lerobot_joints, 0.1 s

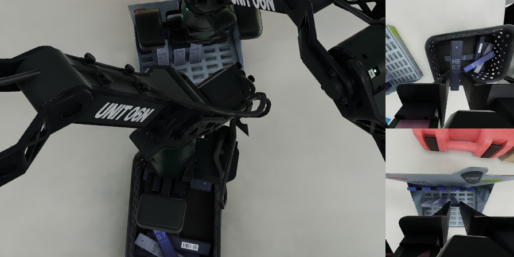R joints 30 149 108 -30 8 23, 468 -34 105, 32 5 -95, 14 -99 0, 18. L joints -54 133 74 -33 -2 48, 231 7 105, 2 3 -100, -98 18 -2, 17. Camera -13 -13 838, 40 -2 -92, -2 -100 1
{"right_j1.pos": 29.7, "right_j2.pos": 149.5, "right_j3.pos": 107.8, "right_j4.pos": -30.4, "right_j5.pos": 7.7, "right_j6.pos": 22.6, "right_grip.pos": 22, "left_j1.pos": -53.7, "left_j2.pos": 133.3, "left_j3.pos": 74.2, "left_j4.pos": -33.0, "left_j5.pos": -1.9, "left_j6.pos": 47.6, "left_grip.pos": 22}

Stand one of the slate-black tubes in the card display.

{"right_j1.pos": 29.7, "right_j2.pos": 149.6, "right_j3.pos": 107.8, "right_j4.pos": -30.3, "right_j5.pos": 7.7, "right_j6.pos": 22.7, "right_grip.pos": 40, "left_j1.pos": -54.1, "left_j2.pos": 131.4, "left_j3.pos": 72.9, "left_j4.pos": -31.0, "left_j5.pos": -5.9, "left_j6.pos": 39.3, "left_grip.pos": 0}
